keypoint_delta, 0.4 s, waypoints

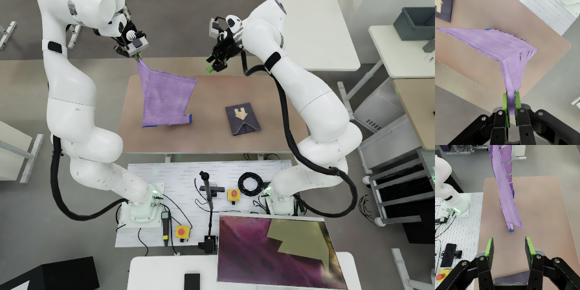R -37 665 674, -71 71 -1, -2 0 100, 52. L -328 618 670, 2 100 6, -75 5 -66, 12. Camera 1150, 0 91 41, 100 0 0

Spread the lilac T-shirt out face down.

R500500500500500496500500505 L499480488514499522496499507
